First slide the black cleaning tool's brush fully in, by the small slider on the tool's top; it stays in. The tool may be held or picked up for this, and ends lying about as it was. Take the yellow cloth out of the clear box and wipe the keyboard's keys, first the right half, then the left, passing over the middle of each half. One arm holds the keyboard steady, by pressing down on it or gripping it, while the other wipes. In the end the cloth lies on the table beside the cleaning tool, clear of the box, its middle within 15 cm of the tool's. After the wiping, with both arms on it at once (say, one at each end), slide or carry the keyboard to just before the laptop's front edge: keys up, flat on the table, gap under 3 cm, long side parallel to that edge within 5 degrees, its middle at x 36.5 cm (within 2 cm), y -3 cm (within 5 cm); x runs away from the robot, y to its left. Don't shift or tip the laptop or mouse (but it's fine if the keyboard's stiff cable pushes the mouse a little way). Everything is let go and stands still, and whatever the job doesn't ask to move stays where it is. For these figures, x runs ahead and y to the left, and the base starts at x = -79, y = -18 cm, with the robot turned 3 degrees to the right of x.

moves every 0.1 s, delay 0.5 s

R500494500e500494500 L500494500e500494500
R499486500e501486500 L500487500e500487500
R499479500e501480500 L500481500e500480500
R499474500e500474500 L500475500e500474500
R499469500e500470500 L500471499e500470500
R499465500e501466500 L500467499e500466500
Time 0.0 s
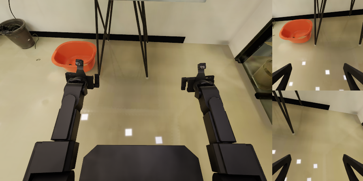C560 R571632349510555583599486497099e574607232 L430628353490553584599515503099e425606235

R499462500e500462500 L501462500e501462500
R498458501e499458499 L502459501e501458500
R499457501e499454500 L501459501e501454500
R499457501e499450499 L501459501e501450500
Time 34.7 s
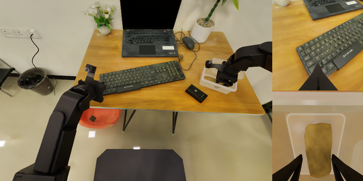C560 R598630339500600501544499590056e621544277 L459613330530555578593501464000e421606220

hold
R499501499
hold
R499502499
R499502499
R499501499499500500495
R499501499499500500495
R499501500500500501495
R500501500500501501495
R500501500500501500495
R500502500500501500495
R500501500500501500495
R501501500500501500495
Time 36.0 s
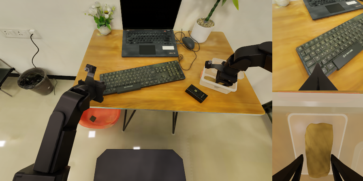C560 R598630339499600501543500590052e621544277 L459613330530555578593501464000e421606220

R500502499500501500495
R500502499500501500495
R501501499500501500495
R500501499500500500507
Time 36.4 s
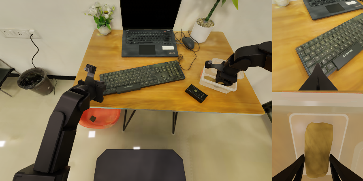C560 R598630339499600501543500590046e621544277 L459613330530555578593501464000e421606220

hold
hold
hold
hold
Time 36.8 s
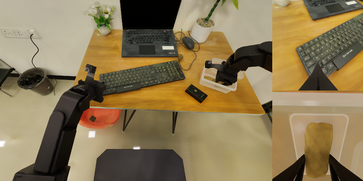C560 R598630339499600501543500590043e621544277 L459613330530555578593501464000e421606220

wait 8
R500498500 L500506500500499500500
R500496501 L500512500
R500489502 L502517498498499500500
R501483504 L501518498
R501477506 L502519497
R502471509 L501521495498499500500
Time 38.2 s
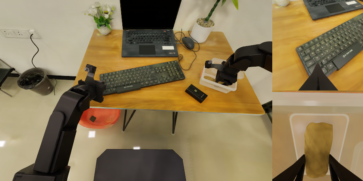C560 R598630339499600501544499590043e621544277 L459613330529554579594501465000e421606220

R500463510 L501518494497499500500
R504457508 L502513493
R505455508503500501500 L500507495
R503456508503500501500 L500507495
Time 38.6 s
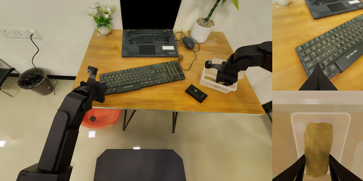C560 R598628338500600498544501590043e621543277 L459617332528554580594502466000e422606220

R482467511503500500500 L500509495
R463477513503499500500 L500509494
R446486514503497502500 L500509494
R433489517503496503500 L500509494
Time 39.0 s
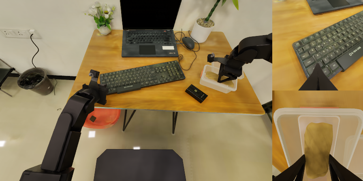C560 R597617340500600498544502590043e622539277 L459621331528555579594501467000e423606219

R433492516502495503500 L500508494
R440494516503496502500 L500508494
R446499517504495502500e472498527 L500508495
R448502517504493502500e470496527 L500508495
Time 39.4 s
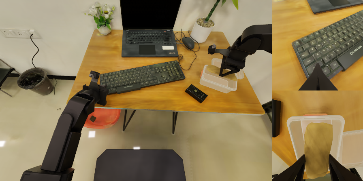C560 R589611343502600498548500588043e620538280 L459622331527555579594501467000e423606219

R458503517504494499500 L500508495
R463505518504496500500 L501507494
R473504515503498501500 L501507494
R479503513502499501500 L501507494
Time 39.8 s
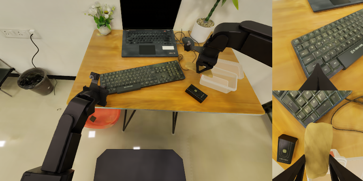C560 R561614349498600500542500591043e608542291 L459624330527555579594501467000e423606218

R489500510 L500507494
R493499507501500500500 L500507494
R499497505 L500507494
R501496504e500492503 L500507495
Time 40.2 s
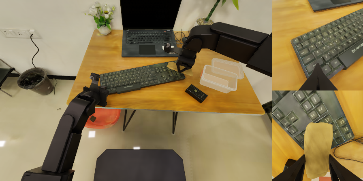C560 R547618354498600504536497593043e599544298 L459624330527554579594501467000e423606218

R502495503e500492502 L500507495
R503492505 L500506495
R502488508 L500506496
R501488508 L500506496
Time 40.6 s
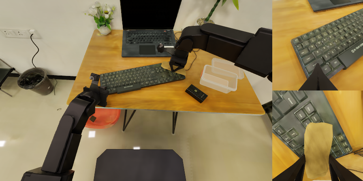C560 R543619356498600505536496593043e594545300 L459624330527554580594501467000e423606218

R502492505 L500506496
R502495503 L500506496
R502498501 L500506496
R501498501 L500506496
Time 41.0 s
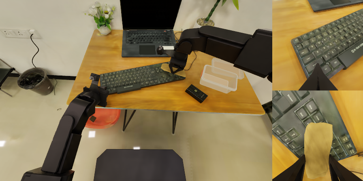C560 R543621355499600504535496593043e594544301 L459624330527554580594501467000e423606218

L500506496
L500506496
L500506496
L500506496
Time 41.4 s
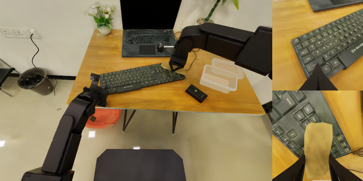C560 R543619356498600505536496593043e594543301 L459624330527554580594501467000e423606218

L500506496
R499508500502499502500 L500507495
R498516500503499505500 L500508495
R500518497502499505500 L500509495
R502519493500500505500 L500510494
R489511494500501504500 L500510495
R476505497501501503500 L500510495
R461503495501499504500 L500510495
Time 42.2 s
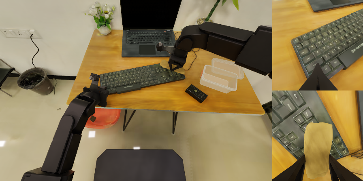C560 R541619358493599509535494594043e594544301 L459624330527553580594501467000e423606218

R450503492501497505500 L500510495
R445503490501496506500 L500510495
R450502490501497505500 L500510495
R466504485499498498500e482515502 L500510495
